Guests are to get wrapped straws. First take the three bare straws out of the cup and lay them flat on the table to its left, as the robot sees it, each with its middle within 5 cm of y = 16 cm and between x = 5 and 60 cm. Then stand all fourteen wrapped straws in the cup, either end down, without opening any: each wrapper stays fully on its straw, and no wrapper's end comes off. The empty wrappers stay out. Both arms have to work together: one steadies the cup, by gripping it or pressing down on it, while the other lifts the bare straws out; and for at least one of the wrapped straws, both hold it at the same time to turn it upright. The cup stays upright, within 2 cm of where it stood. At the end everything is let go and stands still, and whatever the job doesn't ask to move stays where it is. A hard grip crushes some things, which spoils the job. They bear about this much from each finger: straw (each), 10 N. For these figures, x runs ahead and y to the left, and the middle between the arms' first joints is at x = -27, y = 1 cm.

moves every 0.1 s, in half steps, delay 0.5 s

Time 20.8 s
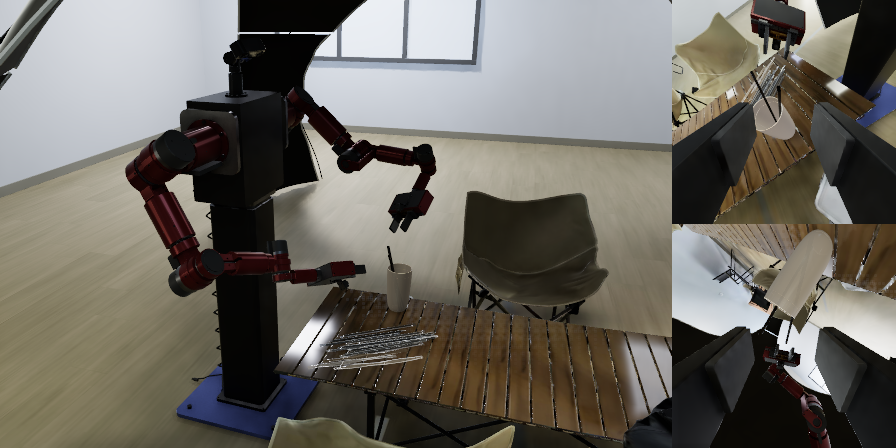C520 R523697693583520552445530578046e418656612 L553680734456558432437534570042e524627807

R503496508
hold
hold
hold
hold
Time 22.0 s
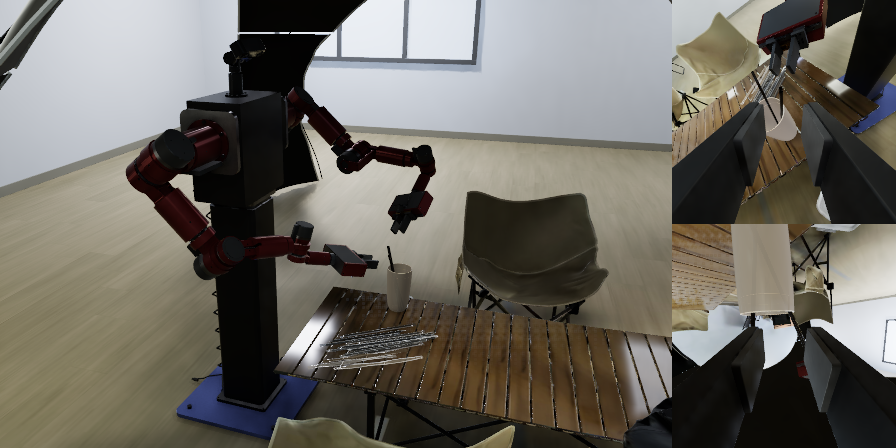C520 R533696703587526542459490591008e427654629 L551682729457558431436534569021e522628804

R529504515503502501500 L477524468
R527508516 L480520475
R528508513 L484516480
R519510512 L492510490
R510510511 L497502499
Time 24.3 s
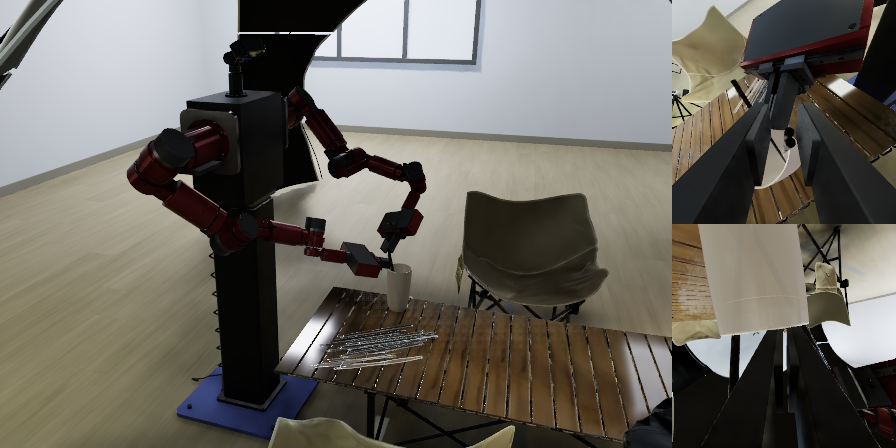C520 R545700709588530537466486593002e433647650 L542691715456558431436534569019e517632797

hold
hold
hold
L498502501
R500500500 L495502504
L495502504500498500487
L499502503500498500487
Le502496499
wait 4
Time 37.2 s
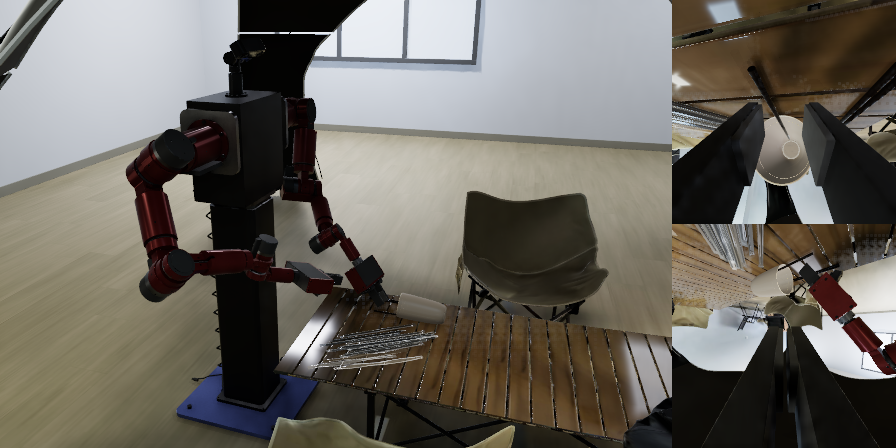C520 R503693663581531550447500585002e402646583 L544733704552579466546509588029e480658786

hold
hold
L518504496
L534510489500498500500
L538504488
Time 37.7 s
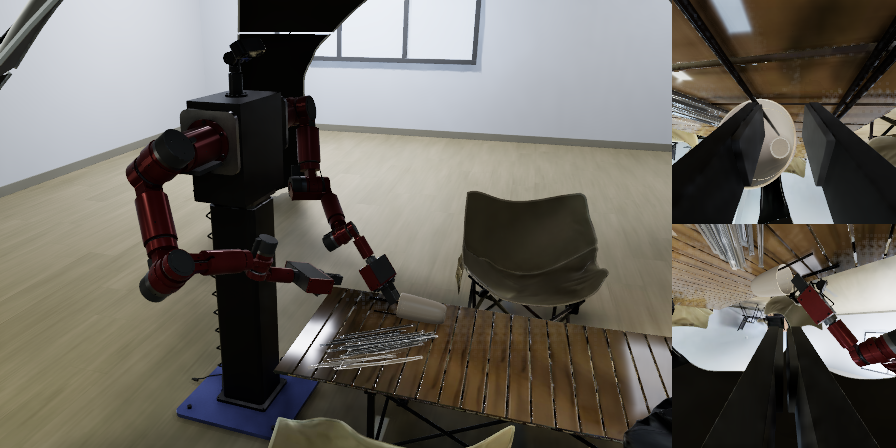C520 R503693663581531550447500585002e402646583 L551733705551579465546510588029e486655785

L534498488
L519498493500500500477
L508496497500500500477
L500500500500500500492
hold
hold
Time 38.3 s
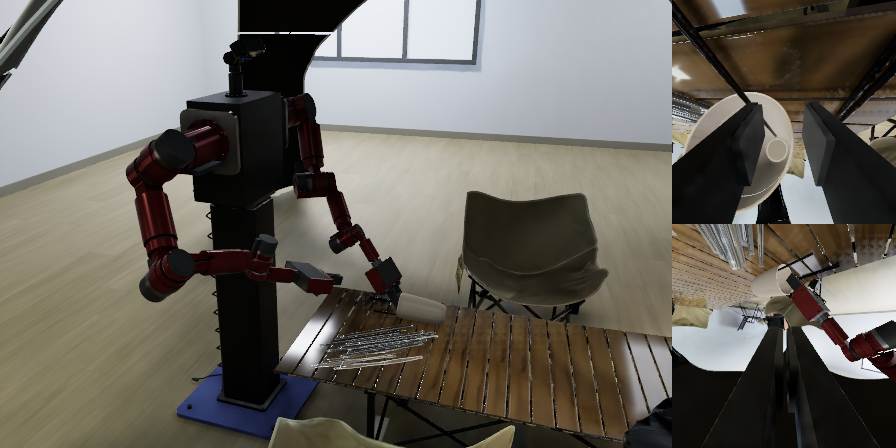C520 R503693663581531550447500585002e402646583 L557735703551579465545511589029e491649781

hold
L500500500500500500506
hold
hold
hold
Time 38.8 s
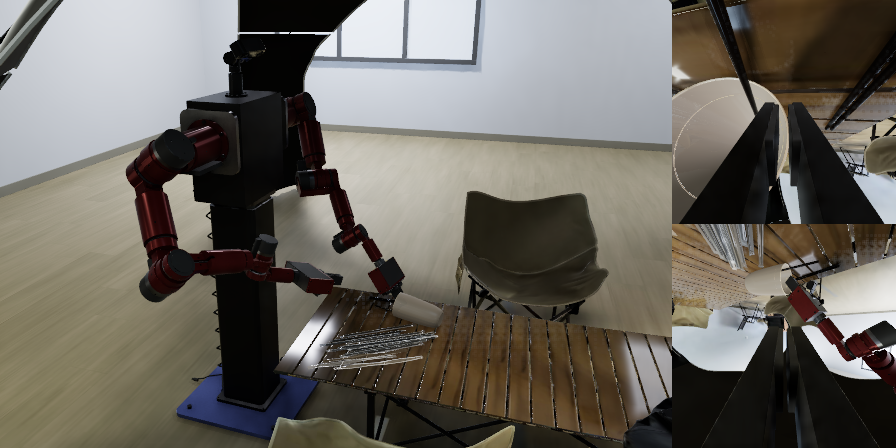C520 R503693663581531550447500585002e402646583 L558735702551579465545511589006e493646779

L498482518505486509500
L493466534510474516500
L483458536506466521500
L485456540507460525500
L485458535507458530500
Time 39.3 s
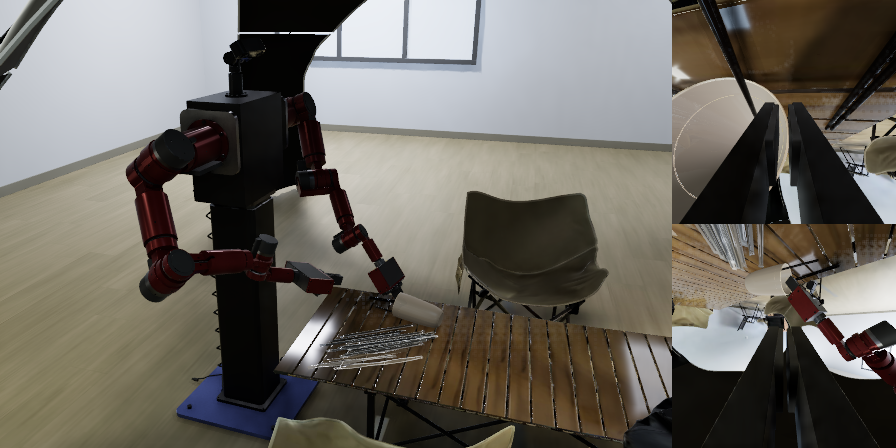C520 R503693663581531550447500585002e402646583 L558735702551579465545511589006e492647778

L486454531505456530500
L483452530502452533500e537456480
L484452527499452537500e548448485
L492450524497452537500
L487452516493450539500
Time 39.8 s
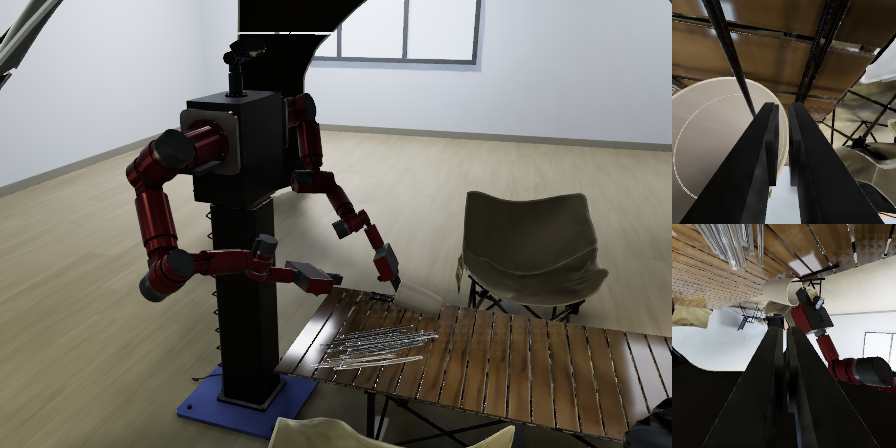C520 R503693663581531550447500585002e402646583 L555725715540591489510507599006e490646777

L488452509489450540500
L488454502485448542500
L492458495480450537500e544464522
L494464489476452534500e531496531
L493476486475454535500
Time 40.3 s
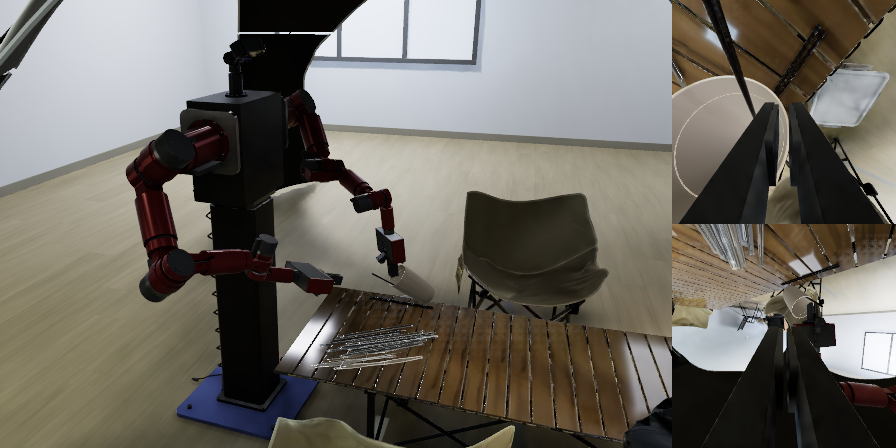C520 R503693663581531550447500585002e402646583 L548714722506600499462503592006e499633772

L494480479471456532500
L495486476470460528500
L492494471469462526500
L495498470470466522500
L495502468471470519500
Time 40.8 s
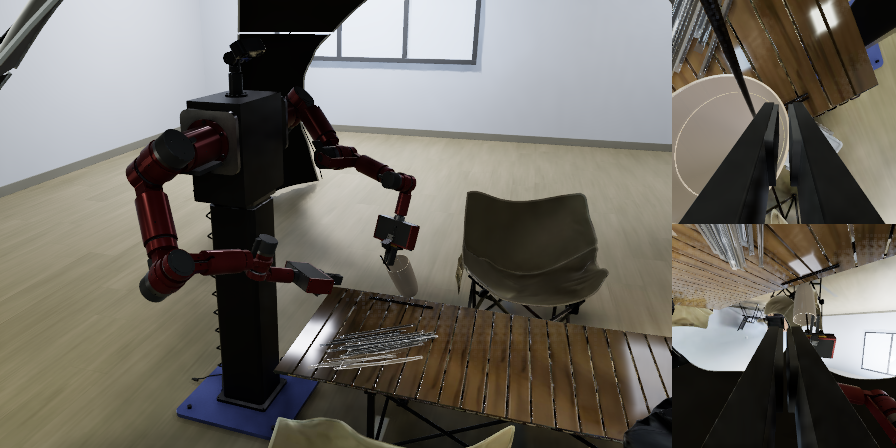C520 R503693663581531550447500585002e402646583 L544704719472591471422496562007e507627776

L496506472473474514500
L497508474476476511500e475538513
L494506485488488507500
L496506501
hold
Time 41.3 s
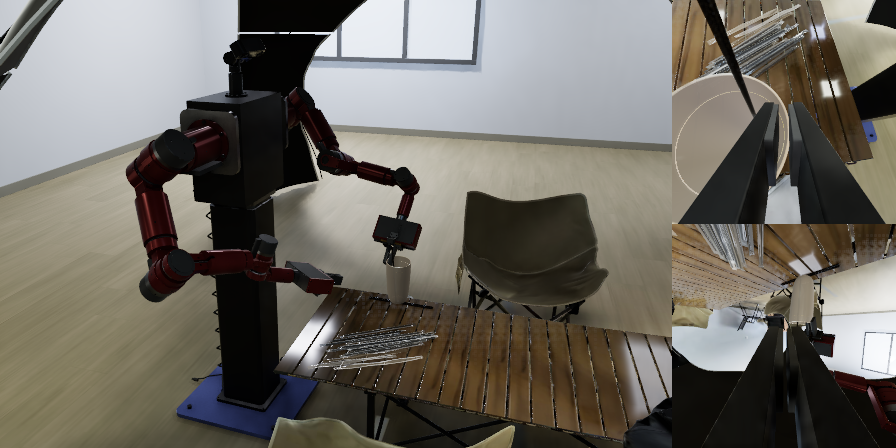C520 R503693663581531550447500585002e402646583 L542702710470572437407492535007e505635781

hold
hold
hold
hold
hold
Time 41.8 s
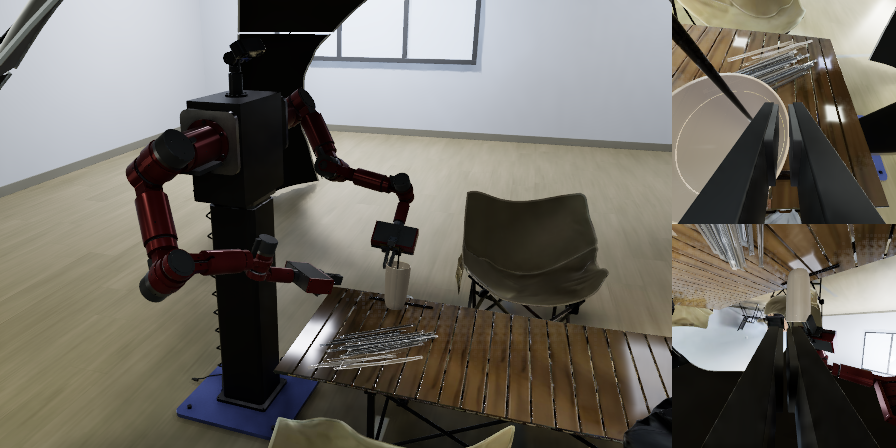C520 R503693663581531550447500585002e402646583 L542703708472565429405491529007e502639782

hold
L499504498504500499500
L500508496509500495500
L499510496508500493500
L498510494508500493500
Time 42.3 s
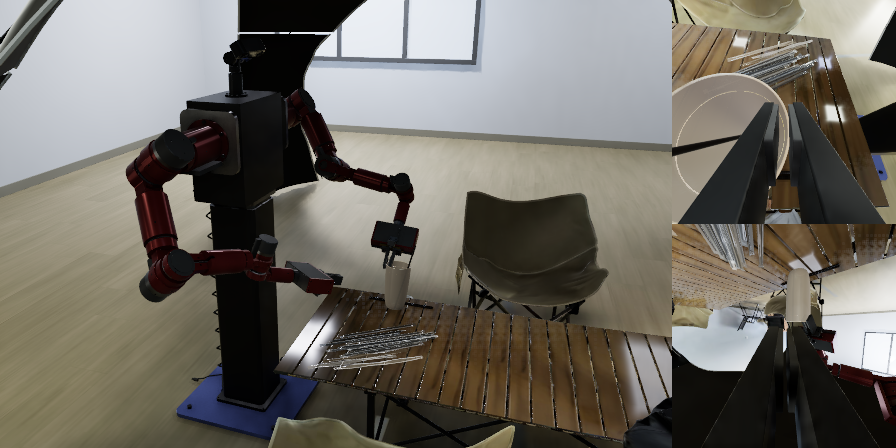C520 R503693663581531550447500585002e402646583 L542703708472565429405491529007e501639782

L499508496
L499504498
hold
L500502500
R505502509500502500528e516498503 L500502500
R513502519502502499528e521502511 L500502500
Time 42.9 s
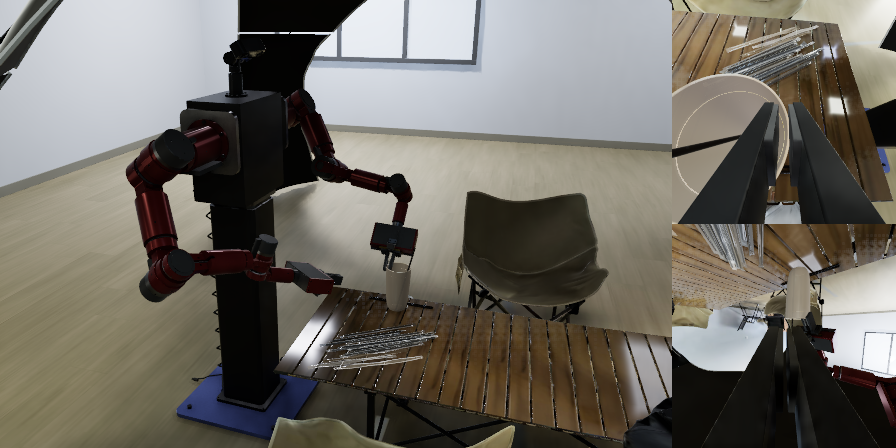C520 R503693663581531550447500585002e402646583 L542705707476571434404494528007e500640780

R529500543503502497512 L500502500500500500514
R540502558502506495500 L500500500500500500511e502508510
R546500573504508494500 L500498500e500510511
R550502578504508494500 L500500506
R551502579504508494500 L503482509
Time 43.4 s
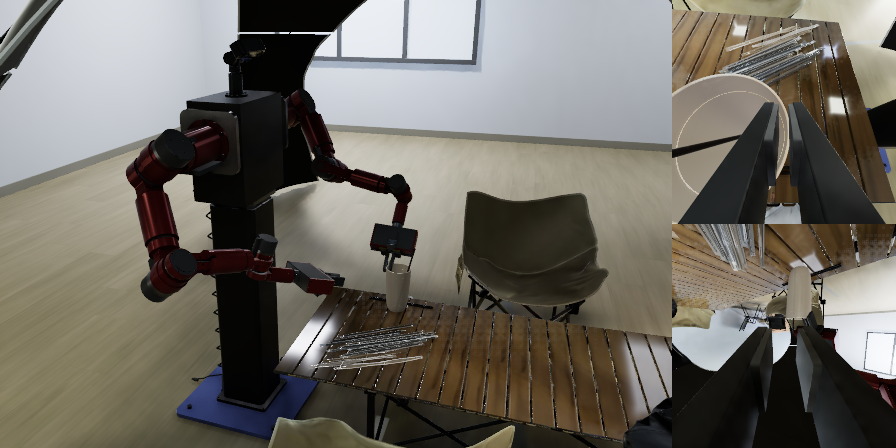C520 R505693665582530549449500586030e406648588 L542706707476571434404494528011e500640781

R551500579505508496500 L505466513
R547500574505508496500 L512454526
R545500569504508494500 L514446538
R529502551503504497500 L518444542
R517500534502502499500 L518444544
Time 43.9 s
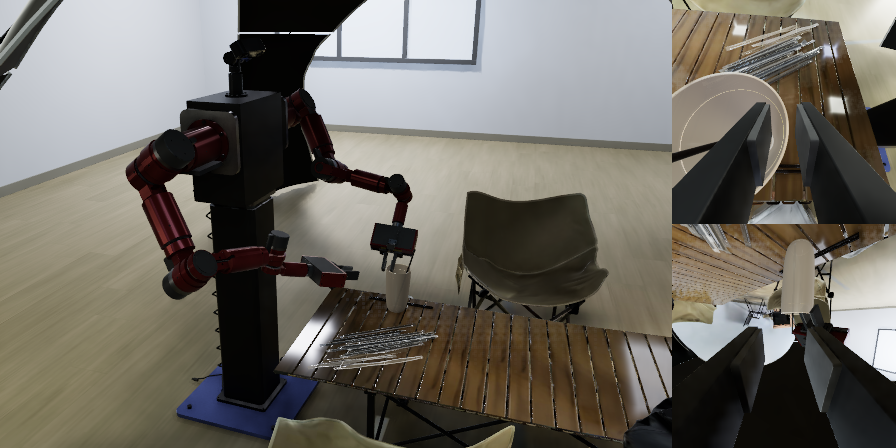C520 R518695683587525543456501590030e415655605 L543704709476571434404494529018e500641782

R507498514 L516460531
R502498506e493506511 L511474517
Re492506507 L503486508e506508515
L499494498e503508514
hold
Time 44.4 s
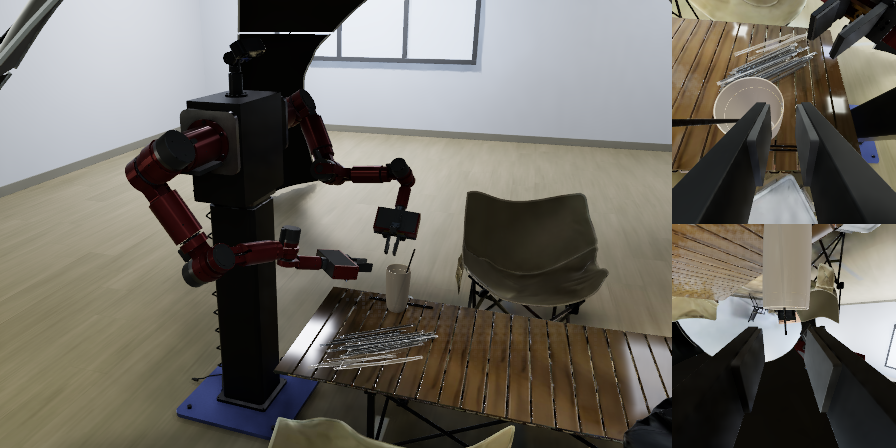C520 R527695696590521539461500592030e420658621 L546690720475571434404493528018e499642783

hold
hold
hold
hold
hold
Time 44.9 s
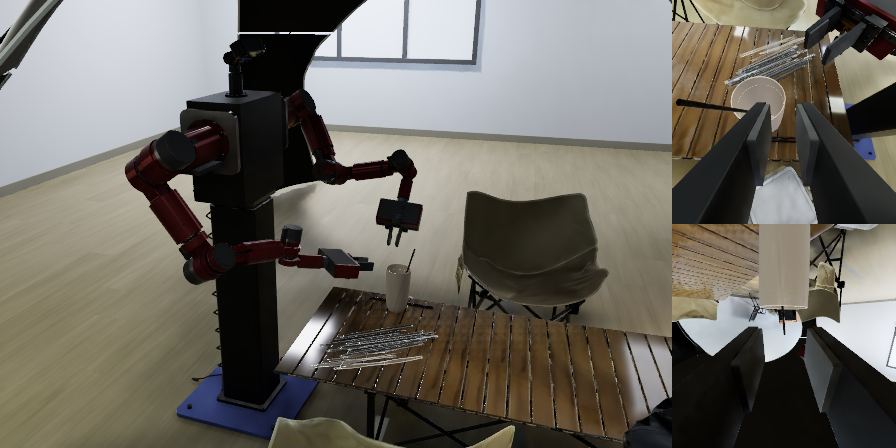C520 R527695696590521539461500592030e420658623 L547688721476571434404494528018e500643785

hold
R515502507499500498476 L506500500497494503500
R531504514499500498476 L513498500491488505500
R539504518502500499491 L523498498484478510500
R541504519 L533496498478470516500
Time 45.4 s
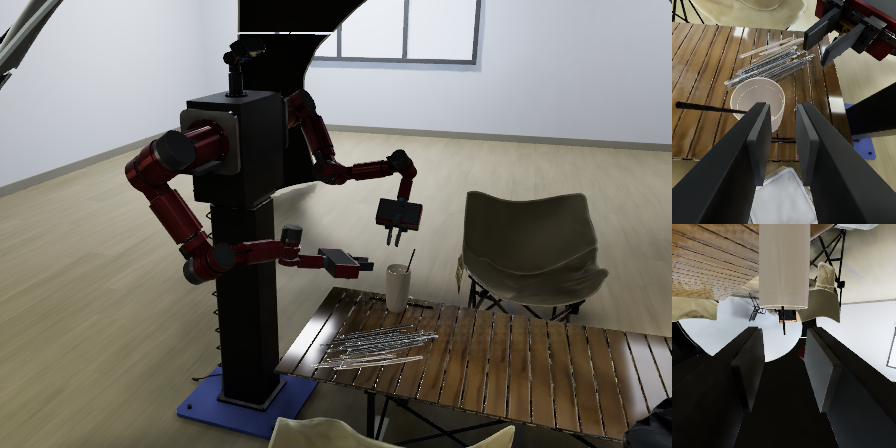C520 R527695696590521539461499592030e420658624 L547688721476571434404494528018e500643785

R541504519 L538496499475464520500
R539504520 L540498500475462520500
R537506518 L540498498473464519500
R532506518 L537498497475466518500
R524508514 L527504488482472515500
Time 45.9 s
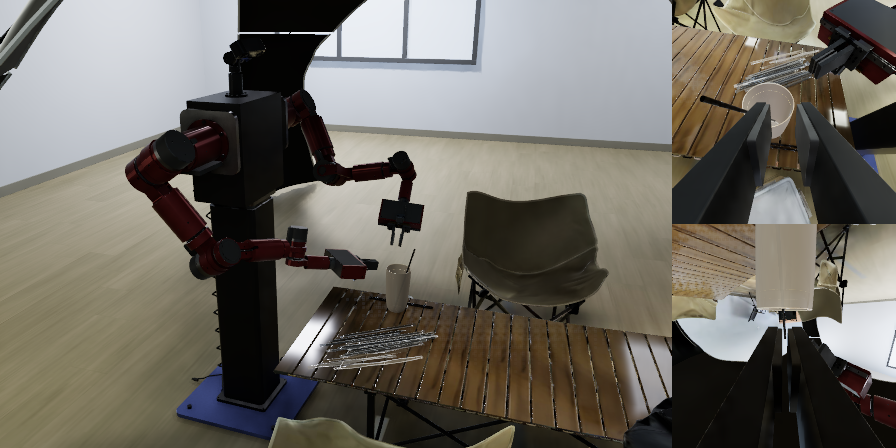C520 R535697699590521539461500592003e424656631 L552687720482561423402489514018e499645786

R515508512 L520510478487480511500
R507504508 L510514469492492507500
R501500504 L501518463
L501514468
L500510472
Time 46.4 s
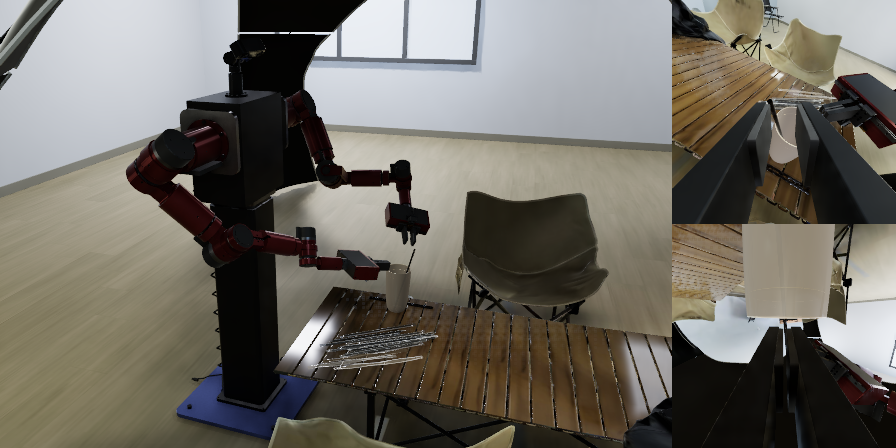C520 R544699702590521538461499592002e430651643 L563686719502540409405473485018e496647787

L499504485
L499500496
hold
hold
L502502499
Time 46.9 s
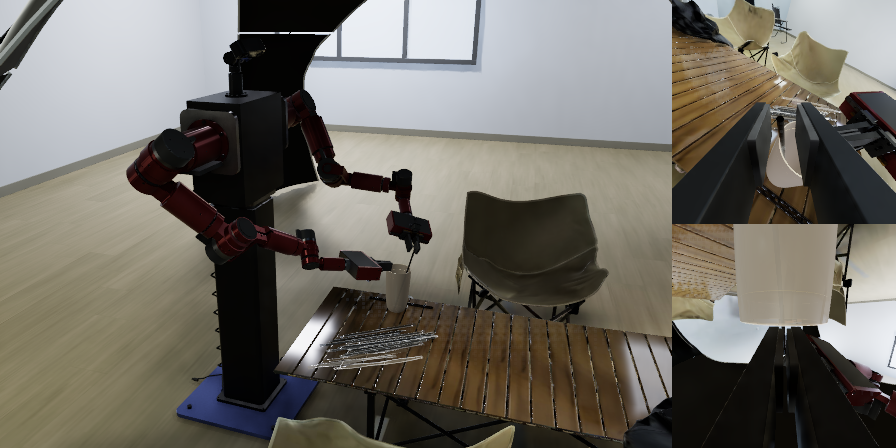C520 R544700703590520539461500592002e432649647 L564690710505537407407469483018e498645787

hold
L503500501500498500488
L500500500500498500488
hold
hold
hold
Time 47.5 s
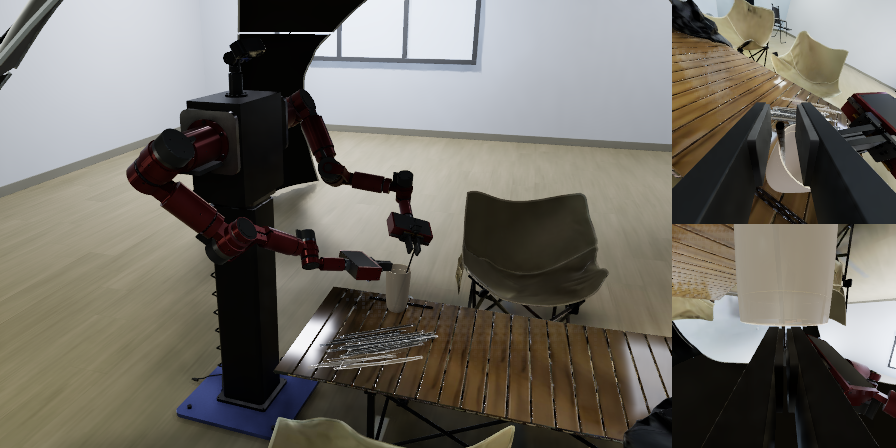C520 R544700703590520539461500592002e432649647 L565690710505537407407469483013e498645786

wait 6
R500502500
hold
hold
hold
R501506502
R501508502
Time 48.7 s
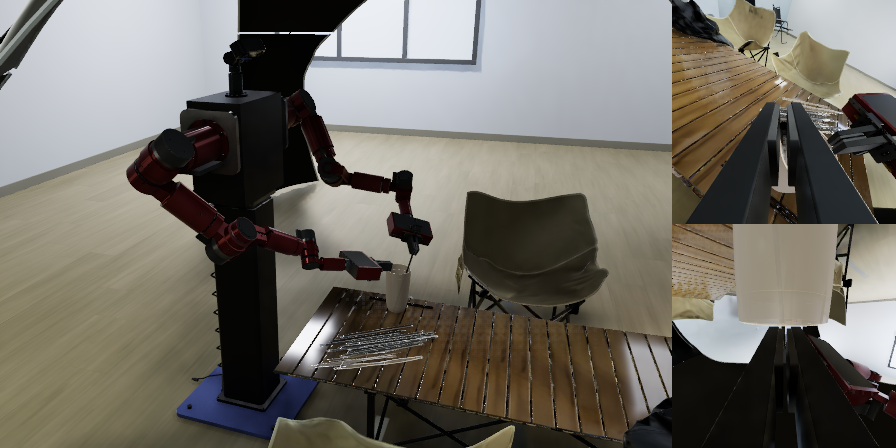C520 R545700703590520539461500592002e432649648 L565690710505537407407469482004e498645786

R499502503
hold
hold
hold
hold
hold
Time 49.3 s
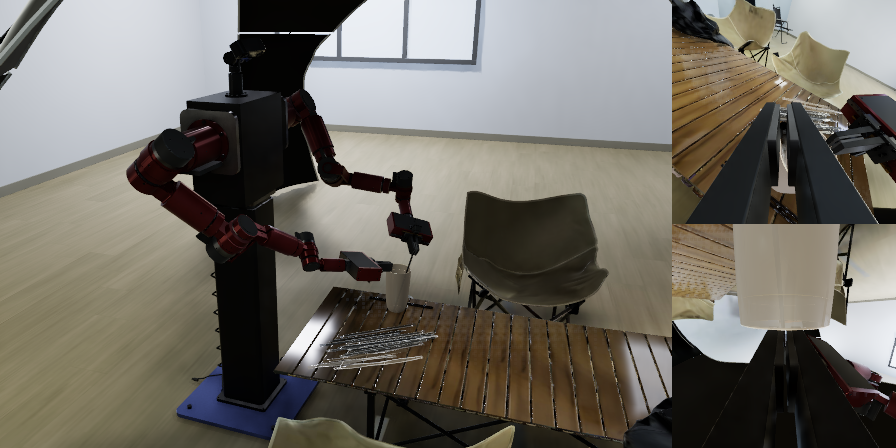C520 R545700703590520539460500592002e432648650 L565690710505537407407469482004e498645786

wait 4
L503494501
L503490501
L511462507
L519436510
L526410514
L530396517
L534392517
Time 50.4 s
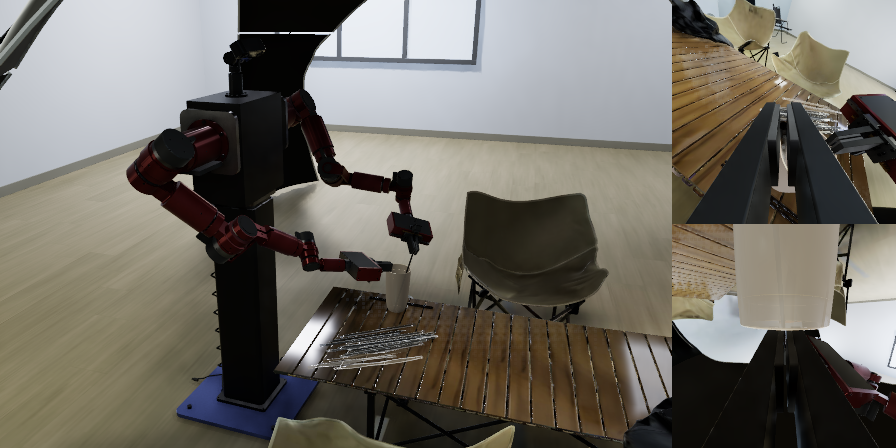C520 R545700703590520539461500592002e432648650 L565689710505537407407469482004e498644786

L532390518
L532398516
L530402517
L521432511e528478511
L515456507e519488510
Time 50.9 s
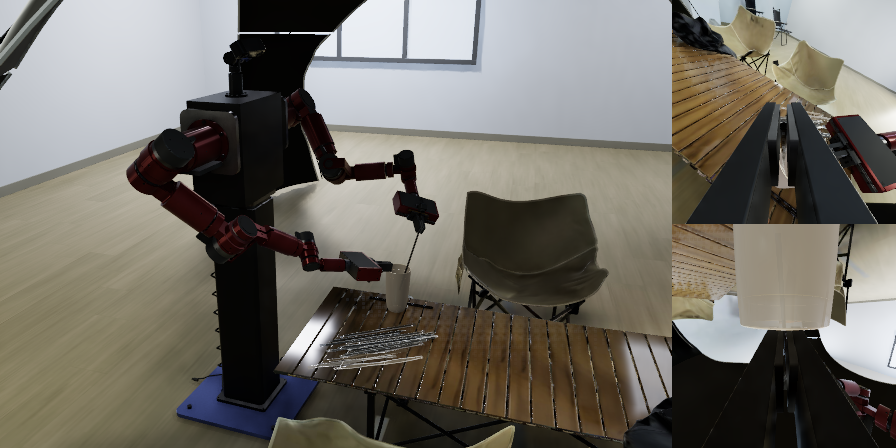C520 R545700703590520539461500592002e432648650 L571666714504537407407468483004e501640784

L507482506
L503494501
hold
hold
R500494500501500497500 L492502514505506490500
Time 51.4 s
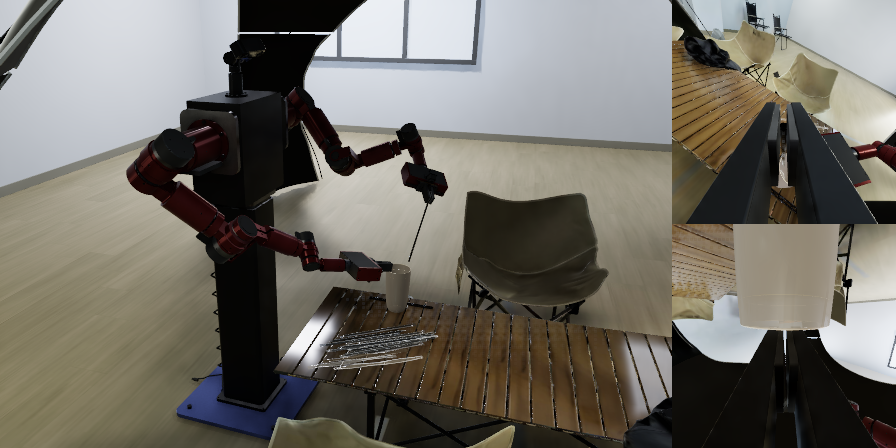C520 R545700703590520539461500592002e432648650 L577646718505537407407469482004e508633784

R503486501502500493500 L482504526508512482500
R490482495502500495512 L461528544520532461500
R476480492501500497512 L442552562531552440500
R462484473501500497500 L445590535532564437500
R445490473497496499500 L450620503532572437500
R437514474476480494500 L451628495534572441500
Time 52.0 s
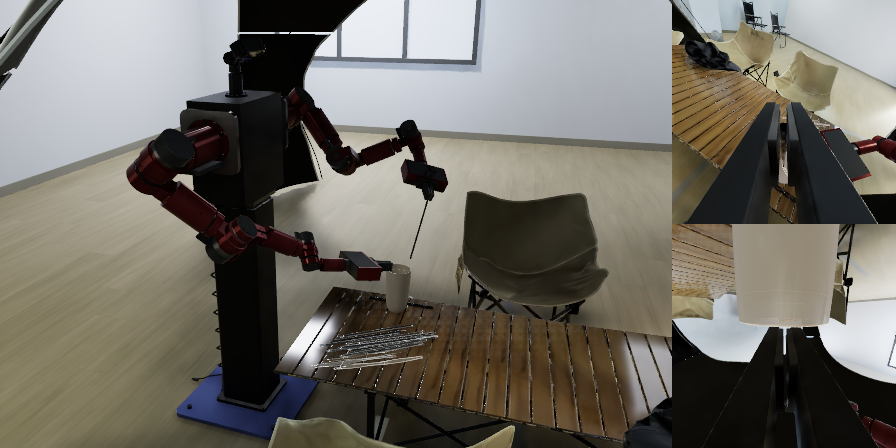C520 R545699703591518539461500592002e430650647 L575646721503540408404476486004e508634786

R434534482457464486500 L449630495535574440500
R431556481439452480500 L448624498535572440500
R429568486430442477500 L449626500537568439500
R428572484428440478500e504484437 L446622505539562439500
R431570485428442478500e501488455 L442620511539558439500
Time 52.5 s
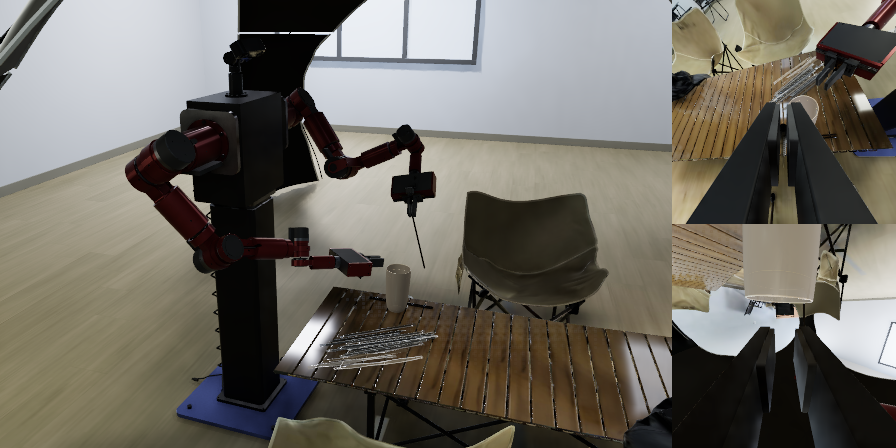C520 R533695701588517545453510588014e423656631 L561670727485569429417530547004e508641793

R435564479429442475500 L439620514539556437500e440564539
R435558475429442475500 L436620517539554437500e441560547
R440550454425440474500e490496472 L444618521536548442500
R445538443429442475500e495490470 L451610518533540450500
R456522427433444474500 L467592514519522476500
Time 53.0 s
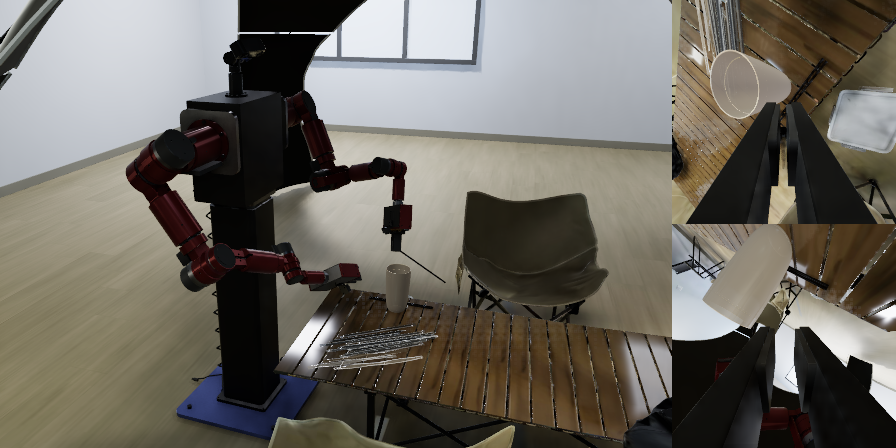C520 R513712698561539569428564528014e421655613 L549703728503594467486533593004e500651797

R459518411430442472500 L483576506507508495500e460514491
R466508389428442473500 L497550503e462510484
R469500375428442471500 L492534501
R472494372429442471500e485472448 L498514501
R471494370430442472500e474480452
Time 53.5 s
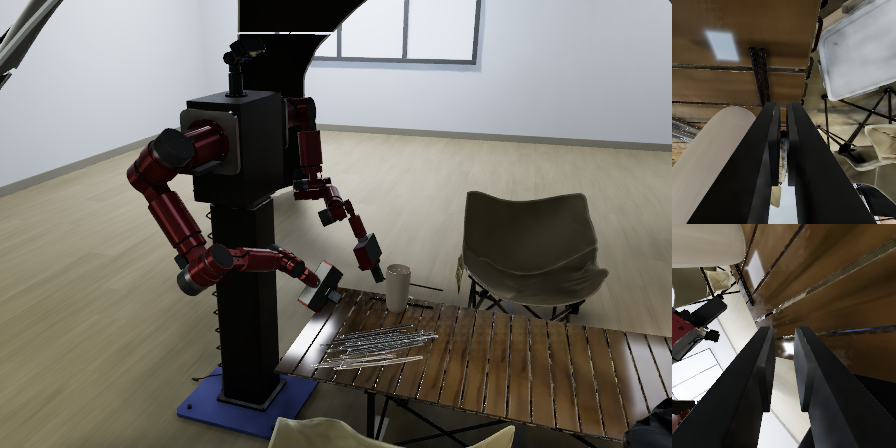C520 R495725684536576554461564434014e422650601 L538733731540590485532501595004e486662804

R478516406450460480500 Le482504492
R486536445472478489500 Le479504491
R490532474486490497500 L495502498
R495522493
R498512501
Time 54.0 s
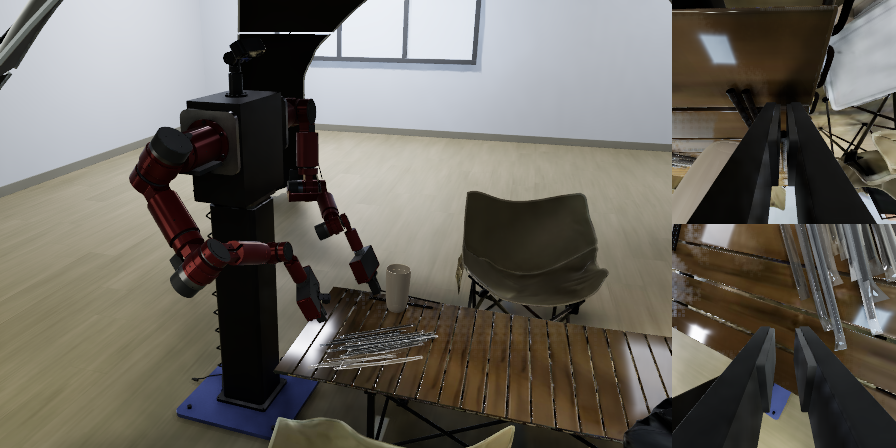C520 R487725652539591517520509402014e421643590 L538738732541590486533500594004e482664802

R498504501
hold
hold
hold
hold
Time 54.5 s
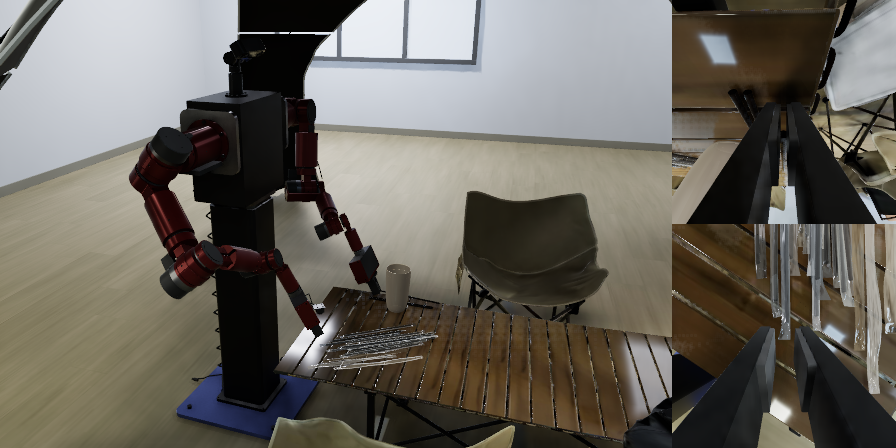C520 R486730647541591511528499404014e419643587 L537738732540590486533500595004e480664801

R509506501501500497500 L500500500500500500514
R516510503504500492500 L500498500500500500514
R532520505505502485500 L500482500500500500505
R547530506507502478500 L500466500
R537532508505500485500 L500454500
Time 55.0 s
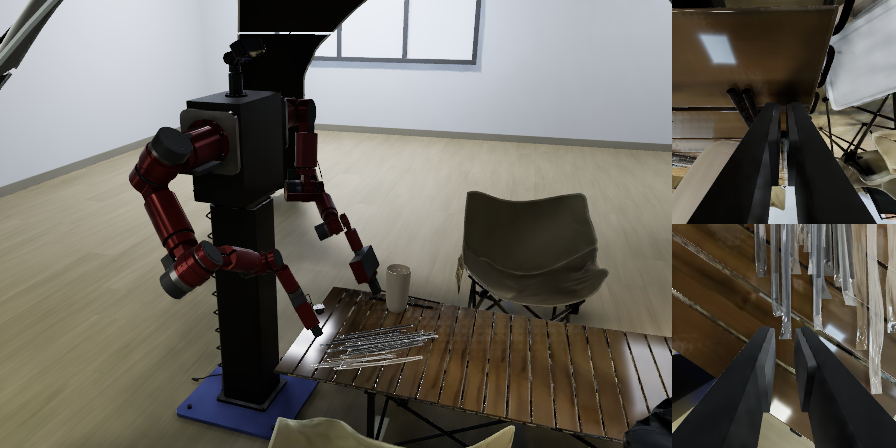C520 R486730647541591511527499404014e418644588 L537738732540590486533500595004e480664801

R521532505502500495500 L500448500
R514516503 L501460497e488502496
R503506501 L501474497e486502492
L497488499
hold
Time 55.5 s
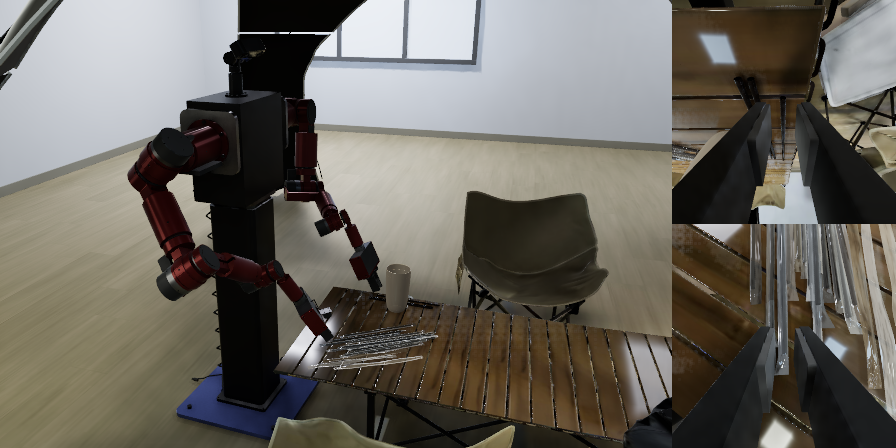C520 R495736648552584515527500404014e416647591 L537732732540590487533500595018e479664802

hold
hold
hold
hold
R500502500
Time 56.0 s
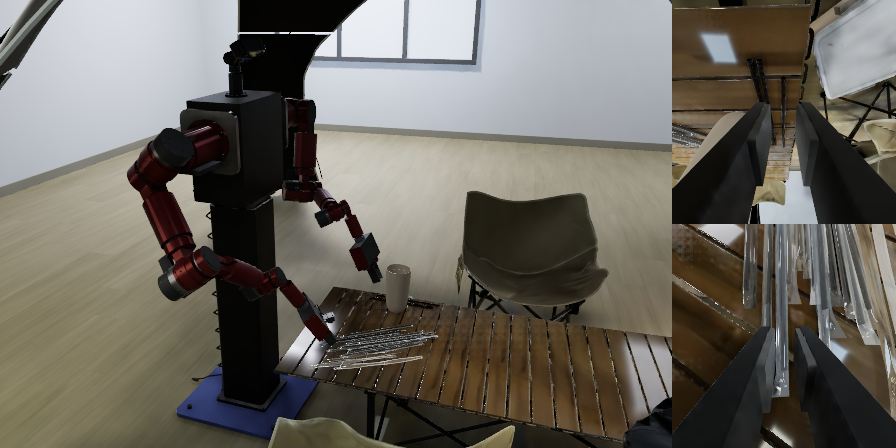C520 R496738649554583515527500404014e416649594 L537726732540590486533500594018e478665801

hold
R500502500
hold
R500502500
R500504500
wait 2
R500502500
R501504502
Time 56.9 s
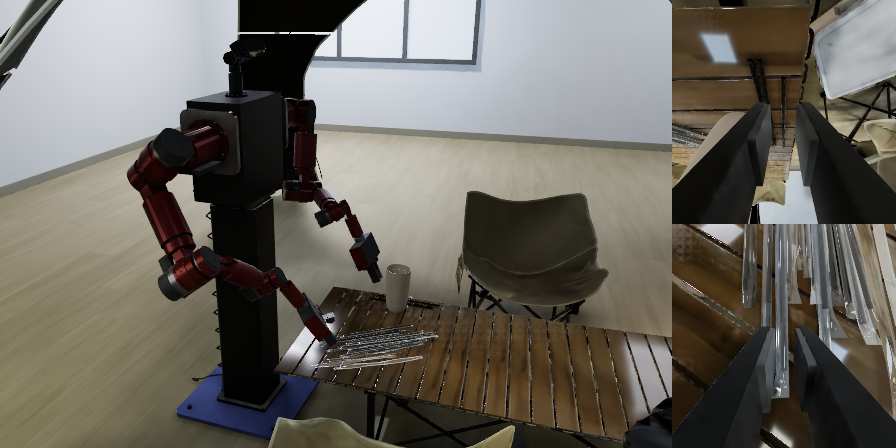C520 R496738649554583515527500404014e416649594 L537726732540590486533500594018e478665801

hold
R500500500
hold
R500498500
hold
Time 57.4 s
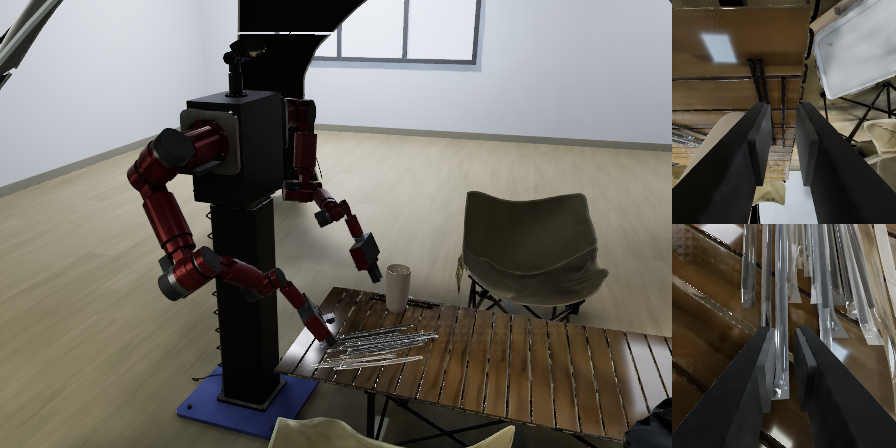C520 R497739649554583515527500404014e416649594 L537726732540590486533500594018e478665801

hold
hold
hold
R500500500500500500492
R500500500500500500492
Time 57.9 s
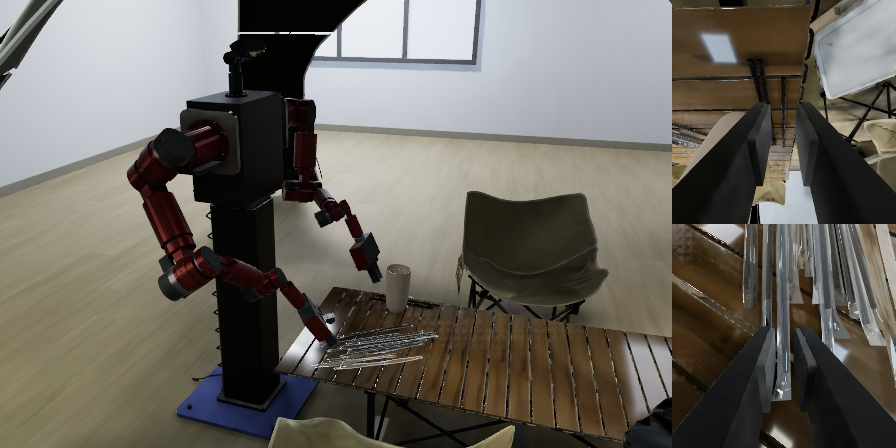C520 R497738649554583515527500404014e416649594 L537726732540590486533500594018e478665801

hold
hold
hold
hold
hold
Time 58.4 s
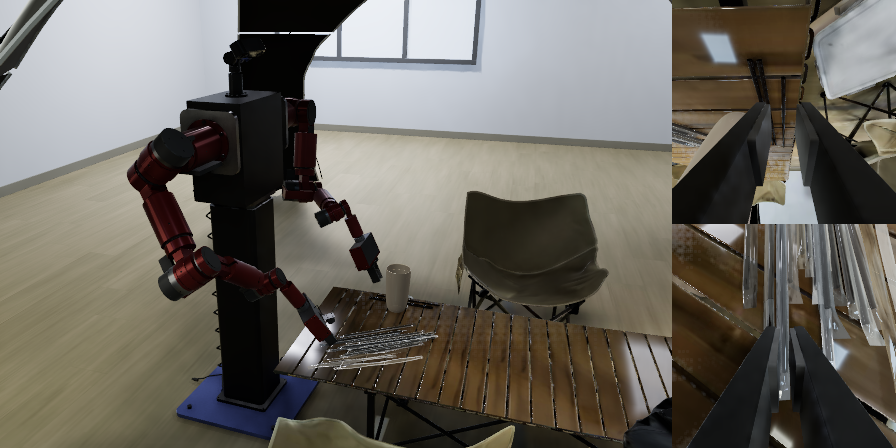C520 R497738649554583515527500404004e416649594 L537726732540590486533500594018e478665801

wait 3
R500490500 L507468495484498508500
R500480500 L514434491468496516500
R501454502 L520418491461496516500
R501432504 L522414490461496516500
R504418518503500497500 L523416487460496519500
R502412529504500494500 L523418481459496517500e528494524
R502408540505500492500e498496494 L524420472458494518500e530492519
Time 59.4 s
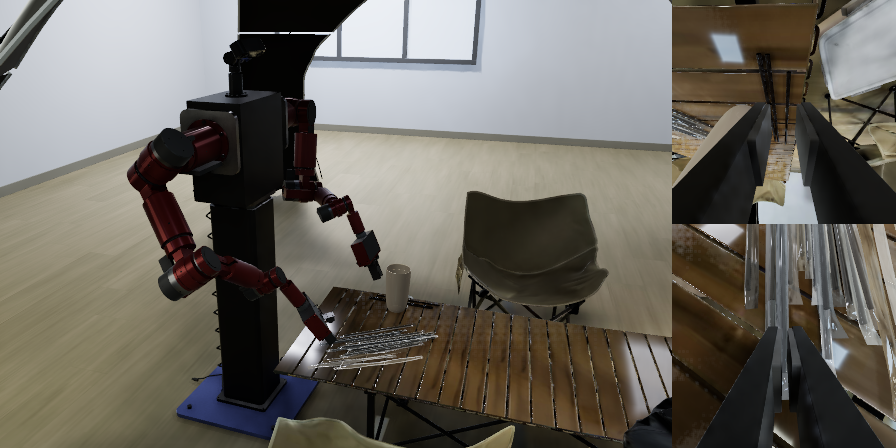C520 R496735649553583515527500404004e416648592 L539717730533590472531518594018e479665804

R504410545505500492500e501502504 L524424466458496520500
R504418556508498493500 L524430455456496520500
R506424564508498493500 L525434446454494521500
R509432571506500493500 L522442445458496520500
R513436582508500493500 L520444446460496519500
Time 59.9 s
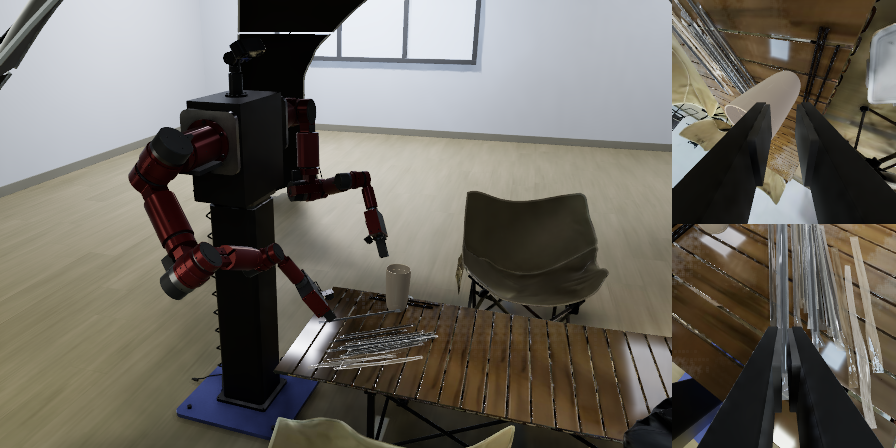C520 R497715654556581516527501404003e419644589 L543697725520579442521554581018e483664809

R514442584508498493500e530518559 L516462462473496512500
R513448582506498493500e526518565 L509480478486498507500
R508464563505500496500 L502490489493500505500
R507476542 L501496497
R505488519
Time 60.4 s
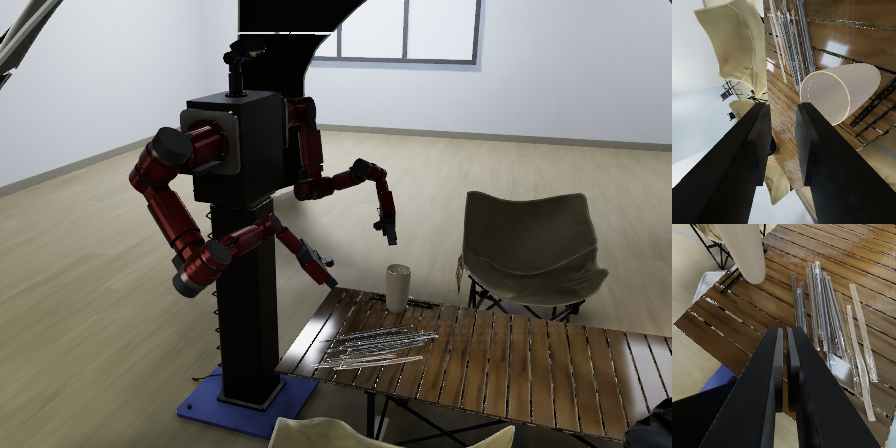C520 R498696671561576521527505404003e424645595 L548679710510552415505585552018e487662808

R502496506
hold
hold
R488530474498500505512
R476560447493500511512
